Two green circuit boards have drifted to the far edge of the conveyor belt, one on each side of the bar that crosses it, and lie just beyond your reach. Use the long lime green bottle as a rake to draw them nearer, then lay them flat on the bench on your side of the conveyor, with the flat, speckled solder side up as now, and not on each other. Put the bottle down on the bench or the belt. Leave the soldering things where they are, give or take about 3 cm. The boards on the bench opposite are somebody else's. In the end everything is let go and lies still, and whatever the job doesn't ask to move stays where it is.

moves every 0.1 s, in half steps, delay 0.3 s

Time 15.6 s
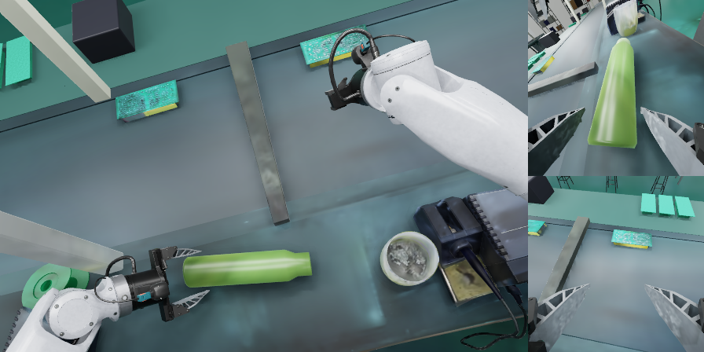C566 R516669363480581555594499535082e586624274 L433701279571561535517534408083e383622190

L505512504
L504506501500498500460
L502504499500498500460
L502502499500500500460
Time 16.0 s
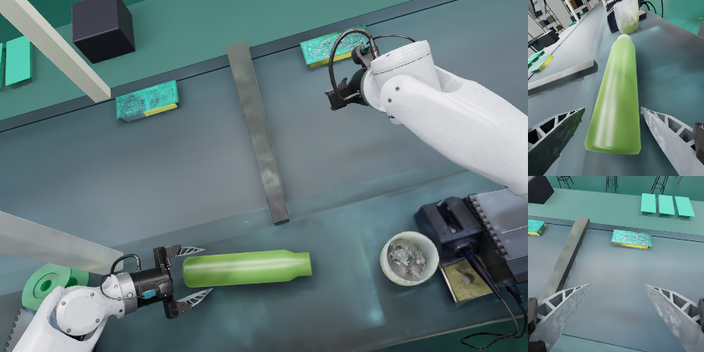C566 R516669363480581555594499535082e586624274 L433703281571561535517534408083e385625190

L501500498500500500460
L501500498500500500460
L501502498
L501502498
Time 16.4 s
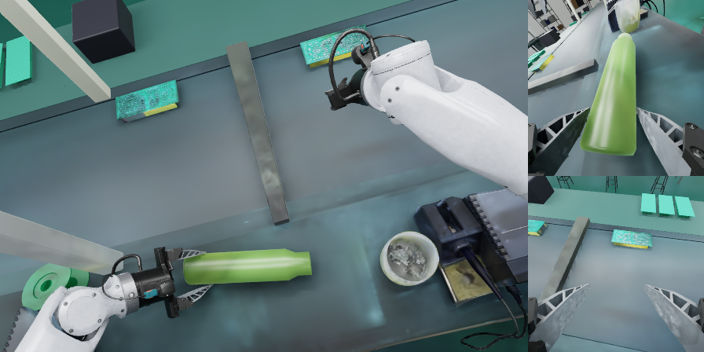C566 R516669363480581555594499535082e586624274 L434704281571561536518534408068e385624190

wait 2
L501482498510502509490
L500462500520502518490
L501446498525502523490
L504442493527504524490
L509444490528506525490
L508450492528508525490
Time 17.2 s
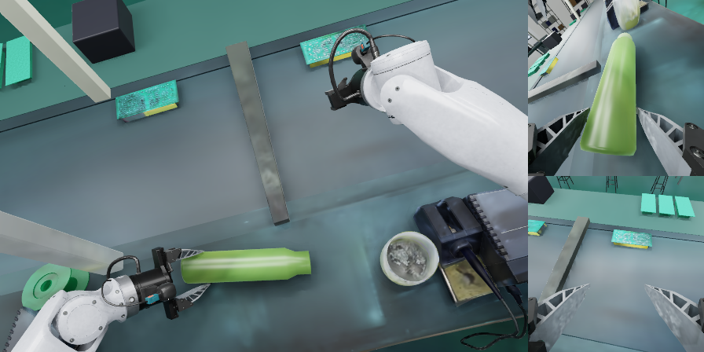C566 R516669363480581555594499535082e586624274 L433699282565563543514545412068e382617189

L512456493530510521490
L511462497530512519490
L511464497530512519490
L510462501531510517490
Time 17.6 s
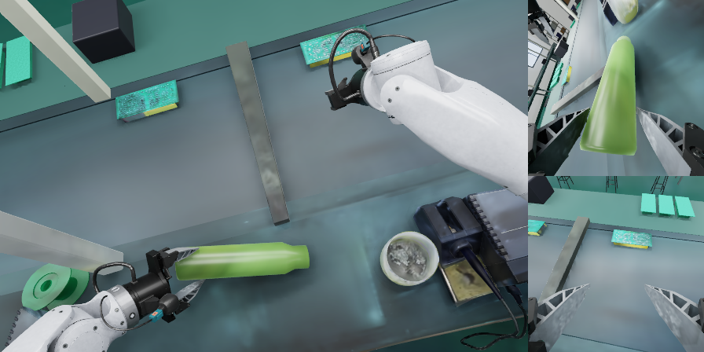C566 R516669363480581555594499535082e586624274 L434688282555562556502566424068e378596191

L513462499531510517490
L513460499533510517490
L508450508533508517490
L501442517533504515490
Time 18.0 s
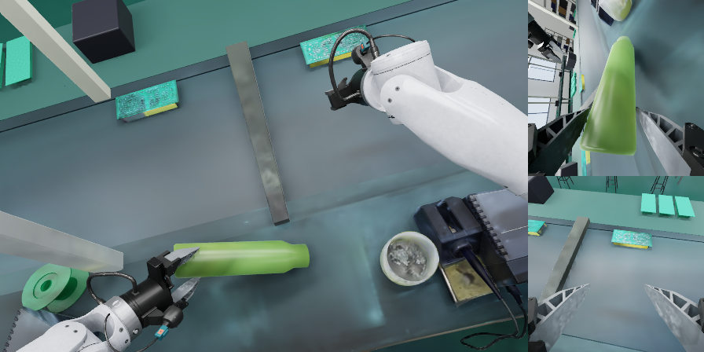C566 R516669363480581555594499535082e586624274 L436681282552555565487581442068e379585194

L497436526536500514490
L494438529536500514490
L481448538525492513490
L466458547516482511490
